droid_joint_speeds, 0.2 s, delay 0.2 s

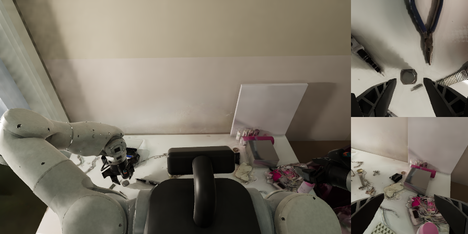R joints -145 -61 169 -130 36 44 62, 252 -405 245, 76 30 -58, 38 -93 1, 80. L joints 146 40 -111 -109 1 -12 -44, 343 281 36, -3 0 -100, -54 84 2, 43. Camera -191 43 876, 75 1 -67, -1 -100 -1

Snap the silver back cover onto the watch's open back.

[0.00, 0.00, 0.00, 0.00, 0.00, 0.00, 0.00, 0.00, 0.01, 0.03, -0.02, 0.01, 0.00, 0.04, 0.00, 0.45]
